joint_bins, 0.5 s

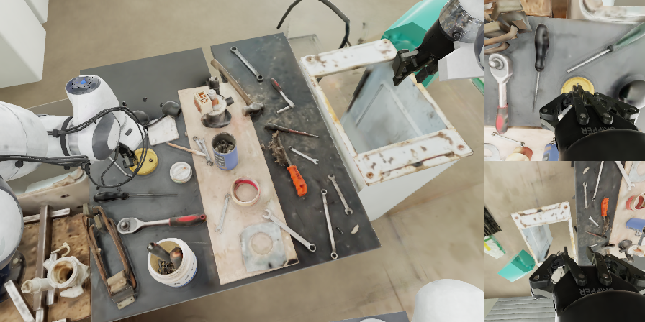R joints 83 -60 -69 -116 -59 96 26, 541 -423 335, 17 -1 -99, 1 100 -1, 49. L joints 7 27 -9 -121 8 147 70, 578 286 31, -1 1 -100, 98 19 -1, 8. Camera 117 8 843, 46 -6 -89, -12 -99 0

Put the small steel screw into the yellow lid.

128 128 128 128 128 128 128 138 127 132 129 129 129 131 127 0
